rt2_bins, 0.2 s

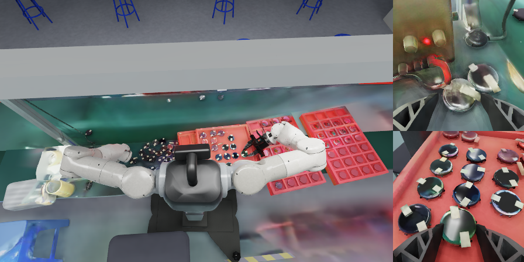R 240 -332 91, -22 67 -71, 95 30 -1, 39. L 283 561 23, 22 67 -71, 95 -31 0, 52. Camera -195 0 1253, 46 -3 -89, -6 -100 0

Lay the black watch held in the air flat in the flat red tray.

0 128 128 126 128 128 128 255 128 128 125 128 128 128 95
